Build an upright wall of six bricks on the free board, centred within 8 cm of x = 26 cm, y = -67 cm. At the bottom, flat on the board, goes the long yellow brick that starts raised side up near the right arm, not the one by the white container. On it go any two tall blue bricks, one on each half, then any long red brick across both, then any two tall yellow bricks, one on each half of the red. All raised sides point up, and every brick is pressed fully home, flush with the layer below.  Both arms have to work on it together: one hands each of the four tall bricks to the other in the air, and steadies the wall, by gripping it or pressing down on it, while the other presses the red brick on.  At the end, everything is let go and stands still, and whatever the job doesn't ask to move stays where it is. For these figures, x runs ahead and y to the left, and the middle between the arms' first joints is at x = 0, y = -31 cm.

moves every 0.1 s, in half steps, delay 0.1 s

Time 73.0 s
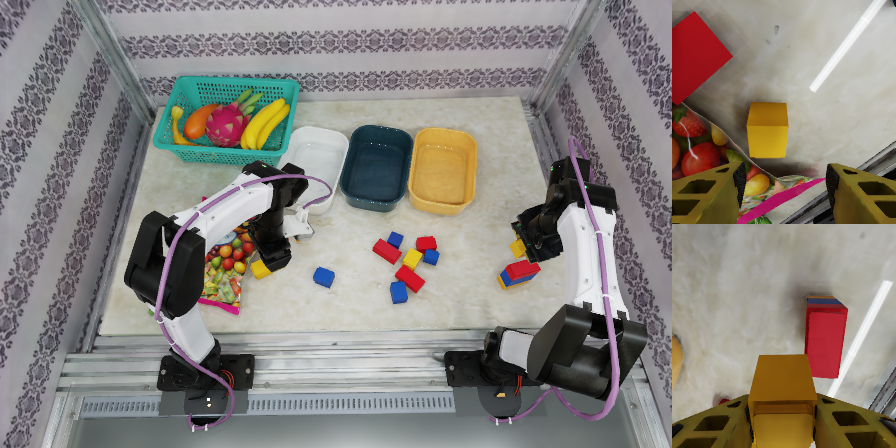C561 R597703349503599514532512406031 L458716349489598485551493414046

R502508476489500501490 L473494504508510506500
R500506482492500501490 L476492503508508506500
R499504489 L478492505506506505500
R500502494 L478492505506504505500
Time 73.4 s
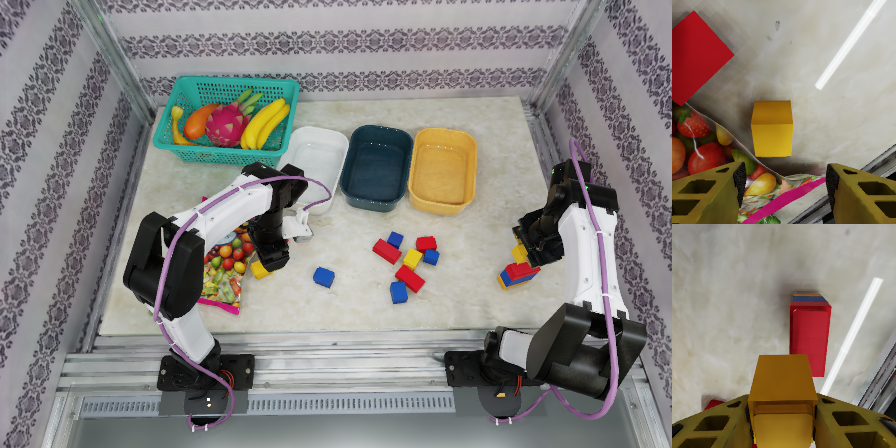C561 R597704346503599510532508406031 L457716349488598486548494413046

L478492505506504505500
L482494503506504505500
L487496502503502505500
L493500502
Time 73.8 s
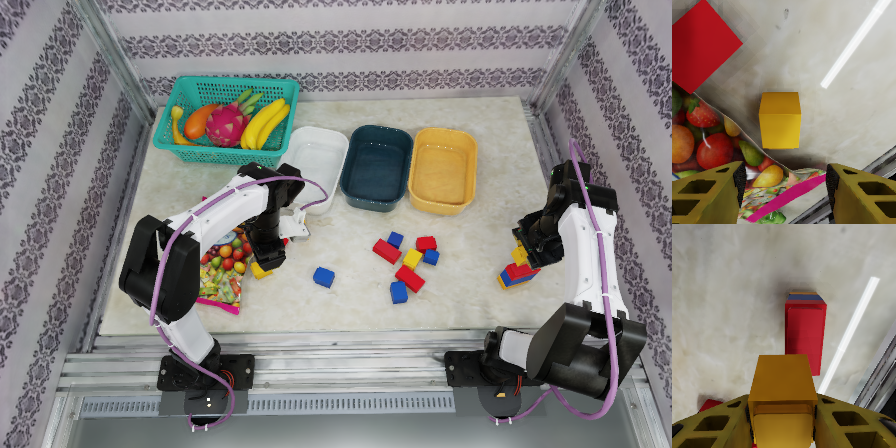C561 R597704346503600509532508406031 L455715349486598489547497412046

hold
hold
hold
hold
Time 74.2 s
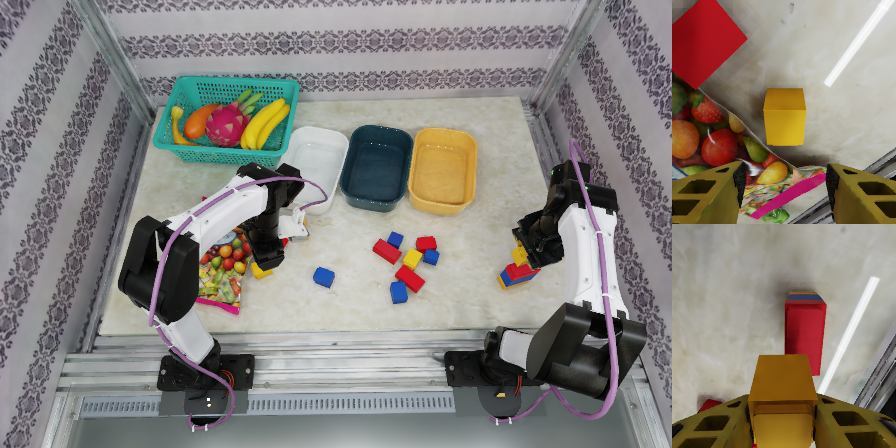C561 R597704345503600509532508406031 L454715350485598490547498412046

R501504498499500502490 L503516503501498498500
R501508496496502502490 L506530508504498495500
R502518488492502504490 L503544503503498497500
R500524484489502504490 L501550498498498499500
R500524484489502504490 L503540497
